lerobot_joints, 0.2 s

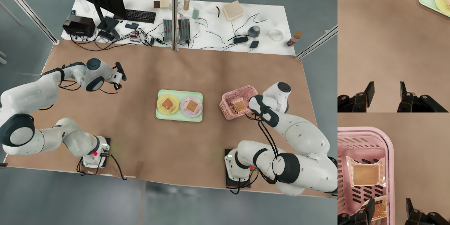R joints -9 -34 0 -166 0 134 54, 325 -580 183, 2 -1 -100, -90 -43 -1, 56. L joints -44 -27 24 -154 23 142 23, 423 381 243, 25 -5 -97, -84 -51 -19, 46. Camera -146 -16 1266, 35 2 -94, 8 -100 1
{"right_j1.pos": -9.5, "right_j2.pos": -34.2, "right_j3.pos": 0.0, "right_j4.pos": -165.7, "right_j5.pos": 0.0, "right_j6.pos": 134.0, "right_j7.pos": 54.5, "right_grip.pos": 64, "left_j1.pos": -43.9, "left_j2.pos": -27.4, "left_j3.pos": 24.3, "left_j4.pos": -153.6, "left_j5.pos": 23.1, "left_j6.pos": 142.2, "left_j7.pos": 23.3, "left_grip.pos": 53}

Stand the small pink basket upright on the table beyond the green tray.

{"right_j1.pos": -9.2, "right_j2.pos": -29.7, "right_j3.pos": 0.1, "right_j4.pos": -166.3, "right_j5.pos": 0.5, "right_j6.pos": 138.2, "right_j7.pos": 54.7, "right_grip.pos": 64, "left_j1.pos": -43.9, "left_j2.pos": -27.4, "left_j3.pos": 24.3, "left_j4.pos": -153.6, "left_j5.pos": 23.1, "left_j6.pos": 142.2, "left_j7.pos": 23.3, "left_grip.pos": 53}
